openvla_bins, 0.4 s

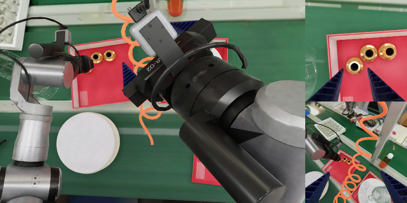R -9 -100 426, -49 -53 69, 74 -67 0, 103. L -245 -135 844, 6 -28 96, 99 -9 -9, 50. Camera 852, -10 -12 -99

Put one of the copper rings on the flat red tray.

128 128 128 128 128 128 255 130 131 148 128 129 128 116
